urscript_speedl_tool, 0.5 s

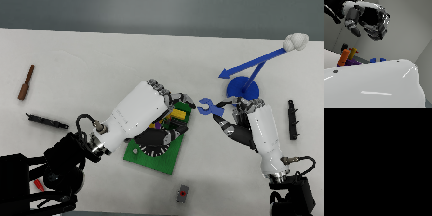R 112 662 201, -95 -7 31, 30 -49 82, 15, tips -42 134 182, -43 172 195, -48 131 147, -67 136 137, -87 143 129. L 51 613 171, 92 40 -4, 29 -61 74, 39, tips 17 105 196, 16 177 200, 28 130 154, 49 134 148, 71 139 144. Camera 956, 0 96 30, 100 0 0

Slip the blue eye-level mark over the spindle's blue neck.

speedl(in_tool([-0.064, -0.019, -0.025, 0.12, -0.31, 0.17]), a=5) # right
rq_move(255) # right
set_thumb([0.000, 0.000, 0.000]) # right
set_index([0.000, 0.000, 0.000]) # right
set_middle([0.000, 0.000, 0.000]) # right
set_ring([0.000, 0.000, 0.000]) # right
set_little([0.000, 0.000, 0.000]) # right
speedl(in_tool([0.023, -0.013, -0.082, 0.02, 0.05, -0.03]), a=5) # left
rq_move(137) # left
set_thumb([0.000, 0.000, 0.000]) # left
set_index([0.000, 0.000, 0.000]) # left
set_middle([0.000, 0.000, 0.000]) # left
set_ring([0.000, 0.000, 0.000]) # left
set_little([0.000, 0.000, 0.000]) # left
